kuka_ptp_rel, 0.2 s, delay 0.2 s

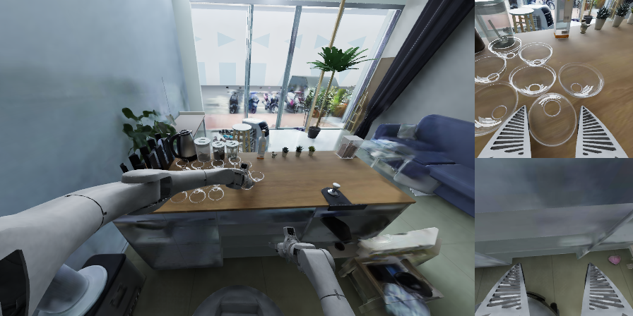R joints -68 1 0 -102 0 -54 -1, 436 -232 -193, 50 -1 -87, -2 -100 0, 119. L joints -12 20 90 -70 -94 19 37, 723 -34 22, 68 -21 -71, -29 -96 1, 96. Base. Camera 50 23 657, 84 1 -55, 2 -100 1

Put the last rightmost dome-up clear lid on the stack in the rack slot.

L: PTP_REL {A1 0.01, A2 -0.34, A3 -0.01, A4 0.23, A5 0.10, A6 0.12, A7 0.15}
L: GRIP(84.7)
